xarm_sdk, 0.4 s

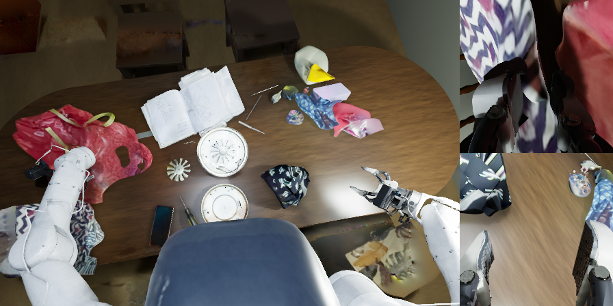R 292 -459 194, 62 70 -34, 77 -49 40, 70. L 352 629 64, -37 65 -66, 60 -37 -71, 19. Camera 185 -14 1030, 28 -3 -96, -12 -99 0
right.set_servo_cartesian([291.8, -459.2, 194.1, 130.2, -58.1, 102.9])
right.set_gripper_position(494)
left.set_servo_cartesian([352.0, 628.9, 64.2, -133.0, -14.9, 43.2])
left.set_gripper_position(132)

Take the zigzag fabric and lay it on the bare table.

right.set_servo_cartesian([291.8, -459.2, 194.0, 130.4, -58.1, 102.7])
right.set_gripper_position(492)
left.set_servo_cartesian([347.9, 629.4, 110.8, -136.8, -13.4, 34.8])
left.set_gripper_position(0)
